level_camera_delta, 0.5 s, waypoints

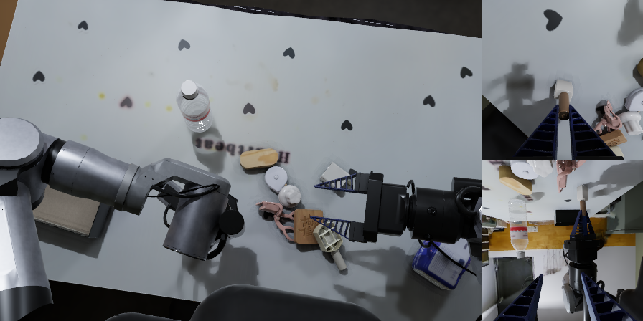R 139 821 76, -93 33 15, -16 0 -99, 55. L -48 941 39, 1 100 0, 59 -1 81, 16. Camera 1018, 0 98 18, 100 0 0

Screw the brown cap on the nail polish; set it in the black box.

R500500500500500500501 L498504501500594501484
